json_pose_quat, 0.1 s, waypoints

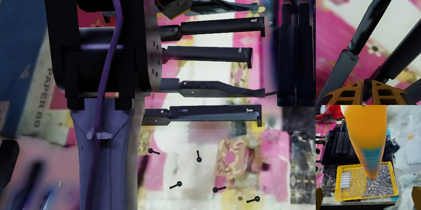R 191 -218 311, 83 0 -56, 0 -100 -1, 93. L 521 177 55, 16 5 -99, -81 -57 -16, 5. Camera -109 2 714, 55 22 -81, 12 -98 -18
{"right": {"position": [0.191, -0.218, 0.311], "rotation": [0.005, -0.884, 0.004, -0.467], "gripper": 0.093}, "left": {"position": [0.521, 0.177, 0.055], "rotation": [0.061, -0.883, 0.462, -0.058], "gripper": 0.005}}

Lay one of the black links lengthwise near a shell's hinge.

{"left": {"position": [0.533, 0.188, 0.065], "rotation": [0.073, -0.836, 0.539, -0.075], "gripper": 0.002}}
